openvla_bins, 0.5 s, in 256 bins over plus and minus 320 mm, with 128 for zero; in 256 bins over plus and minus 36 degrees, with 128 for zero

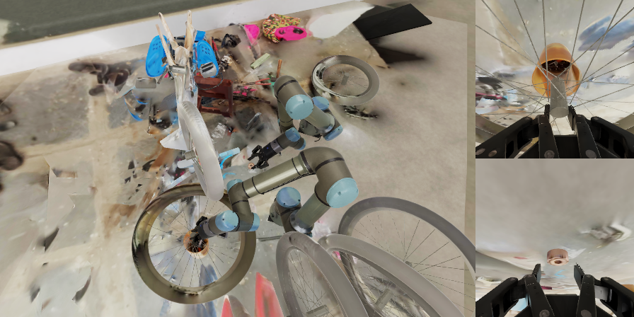R 79 29 1821, -73 53 44, 29 82 -50, 58. L -199 345 1413, -54 38 76, -13 85 -51, 33. Camera 1590, 0 -52 -86

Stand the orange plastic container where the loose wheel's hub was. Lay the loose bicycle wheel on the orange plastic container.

128 130 133 128 128 128 164 128 131 133 128 128 128 0
